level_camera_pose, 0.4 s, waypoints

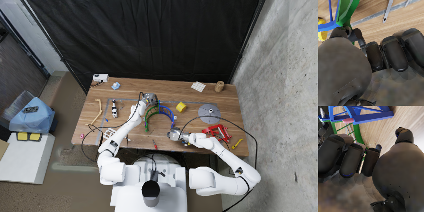R 123 1272 507, 7 72 69, 95 16 -27, 45, tips -76 -136 231, -73 -191 232, -31 -138 134, -12 -143 127, 7 -146 125. L -9 1225 769, 35 93 4, -13 0 99, 19, tips -50 156 218, -50 185 219, -18 147 127, 0 153 117, 17 159 112. Camera 1378, 1 86 51, 100 -1 0
R531818377507572569595516473045t500500500i500500500m500500500r500500500l500500500 L498806442535593504487500599019t500500500i500500500m500500500r500500500l500500500

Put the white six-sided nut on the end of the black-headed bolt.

R554826361535577554584500446049 L498806442535593504487500599000
